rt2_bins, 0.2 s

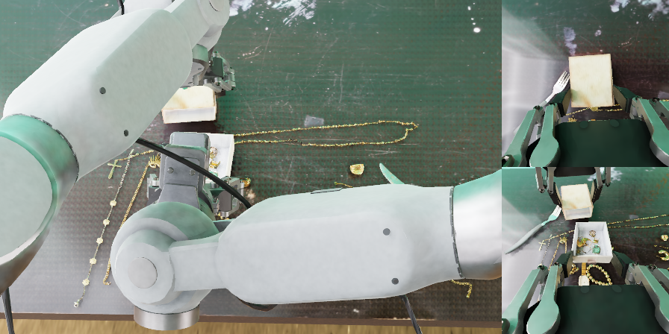R 621 74 45, 66 -13 -74, -18 -98 2, 64. L 756 82 37, 34 0 -94, -1 -100 0, 69. Camera 106 69 885, 53 -6 -85, -11 -99 0

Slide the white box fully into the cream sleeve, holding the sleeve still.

0 131 135 129 129 133 134 108 128 128 128 128 128 128 116
